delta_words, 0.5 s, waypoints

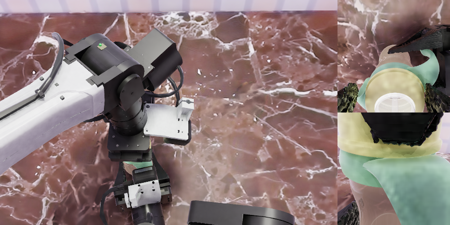R -79 714 239, -21 2 98, 98 1 21, 58. L -70 632 249, 6 100 1, -3 1 -100, 71. Camera 761, -2 90 43, 100 2 0

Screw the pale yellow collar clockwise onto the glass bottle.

R right 10 up 15 near 10 cw 3 open 34 L left 2 up 42 away 2 tipaway 0 close 1
